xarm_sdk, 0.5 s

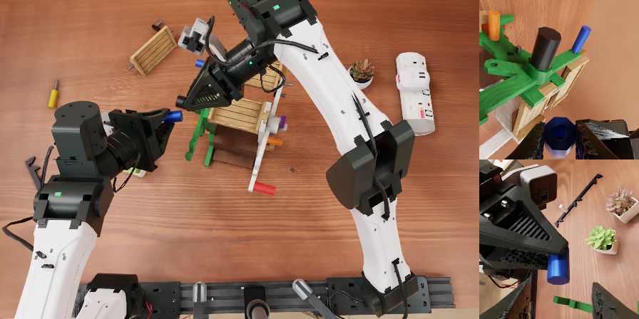R 335 99 249, -35 81 -48, 78 -4 -63, 40. L 309 148 228, 68 -53 -51, 66 12 75, 18. Camera 27 19 880, 30 0 -95, -3 -100 -1
right.set_servo_cartesian([335.3, 98.8, 248.8, -127.3, -38.0, 48.4])
right.set_gripper_position(372)
left.set_servo_cartesian([308.7, 148.1, 228.2, 124.4, 25.4, 68.1])
left.set_gripper_position(172)

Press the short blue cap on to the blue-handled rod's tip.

right.set_servo_cartesian([323.0, 111.7, 236.6, -126.0, -35.6, 47.4])
right.set_gripper_position(364)
left.set_servo_cartesian([308.6, 147.9, 228.2, 124.4, 25.4, 68.1])
left.set_gripper_position(0)
